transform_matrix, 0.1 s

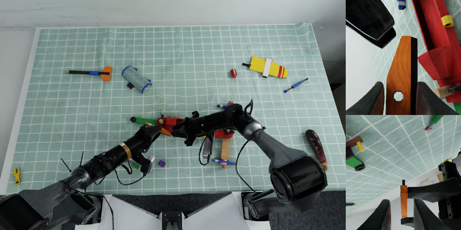R 242 -14 143, -2 82 -57, -88 25 40, 19. L 245 52 137, 59 -69 -41, -35 25 -91, 25. Camera 6 0 928, 36 -1 -93, -2 -100 0
right matrix: -0.472 -0.882 -0.020 0.242 -0.508 0.254 0.823 -0.014 -0.721 0.398 -0.568 0.143; gripper: 0.019
left matrix: -0.725 -0.347 0.595 0.245 -0.682 0.245 -0.689 0.052 0.093 -0.905 -0.415 0.137; gripper: 0.025

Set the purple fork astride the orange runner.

right matrix: -0.466 -0.885 -0.018 0.240 -0.507 0.250 0.825 -0.006 -0.725 0.393 -0.565 0.137
left matrix: -0.724 -0.347 0.596 0.245 -0.683 0.245 -0.688 0.052 0.093 -0.905 -0.414 0.137; gripper: 0.013
